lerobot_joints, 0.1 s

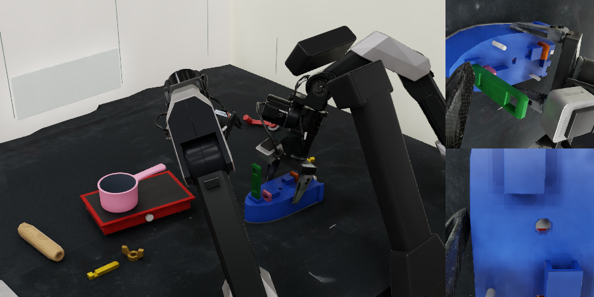R joints 41 104 -84 34 0 -50, 323 -65 45, 4 39 -92, 100 -10 0, 90. L joints -34 101 -107 40 -14 -47, 388 36 167, 17 -69 -70, 16 -68 71, 93. Camera -491 881 843, 64 -60 -49, -68 -73 0
{"right_j1.pos": 40.6, "right_j2.pos": 104.0, "right_j3.pos": -84.2, "right_j4.pos": 34.4, "right_j5.pos": 0.1, "right_j6.pos": -49.9, "right_grip.pos": 96, "left_j1.pos": -34.4, "left_j2.pos": 100.7, "left_j3.pos": -106.5, "left_j4.pos": 40.5, "left_j5.pos": -14.5, "left_j6.pos": -46.9, "left_grip.pos": 99}

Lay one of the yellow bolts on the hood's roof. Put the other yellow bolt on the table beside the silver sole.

{"right_j1.pos": 40.6, "right_j2.pos": 101.6, "right_j3.pos": -87.7, "right_j4.pos": 40.9, "right_j5.pos": -0.2, "right_j6.pos": -49.8, "right_grip.pos": 96, "left_j1.pos": -31.6, "left_j2.pos": 98.8, "left_j3.pos": -103.4, "left_j4.pos": 40.7, "left_j5.pos": -14.7, "left_j6.pos": -49.4, "left_grip.pos": 55}
